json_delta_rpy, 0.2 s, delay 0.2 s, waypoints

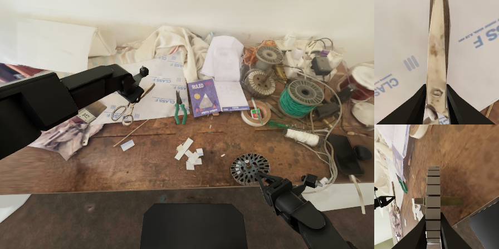R 331 -193 72, 75 31 -58, -44 -42 -79, 14. L 662 254 43, 24 1 -97, -59 -80 -15, 27. Base. Camera 218 27 600, 49 1 -87, 1 -100 -1

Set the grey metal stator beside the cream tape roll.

{"right": {"position": {"x": 0.0, "y": 0.7, "z": 0.4}, "rotation": {"roll": 0.6, "pitch": -0.4, "yaw": -0.2}, "grip": 0.09}, "left": {"position": {"x": -6.0, "y": -2.0, "z": -8.0}, "rotation": {"roll": 0.5, "pitch": 0.8, "yaw": -0.4}, "grip": 0.22}, "base": {"forward": -0.3, "left": 0.0, "turn_left": 0.0}}
